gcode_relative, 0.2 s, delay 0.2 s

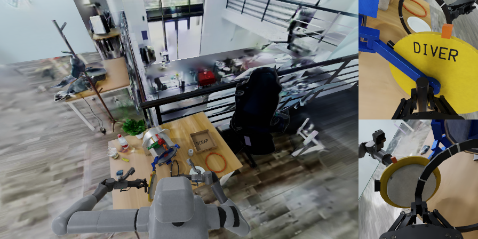R 277 32 220, 13 95 -27, 63 -29 -71, 9. L 258 263 159, 16 -88 -45, -78 -39 50, 20. Camera -65 -12 1292, 65 0 -76, -2 -100 -1

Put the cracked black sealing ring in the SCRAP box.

T1 G91 G1 X21.7 Y-21.7 Z-1.0 A-4.3 B-2.6 C0.2 S0.0
T2 G91 G1 X0.0 Y0.0 Z0.0 A0.0 B0.0 C0.0 S0.0
